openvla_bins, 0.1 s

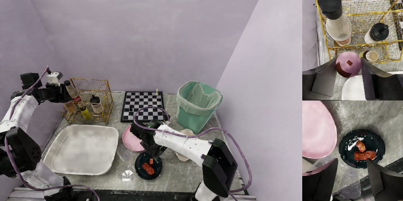R 3 263 707, 17 44 88, 69 59 -43, 62. L -495 -18 784, 13 -17 98, 99 10 -12, 45. Camera 803, 2 -70 -71

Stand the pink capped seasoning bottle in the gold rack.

128 129 130 128 128 128 182 128 129 130 129 128 128 0
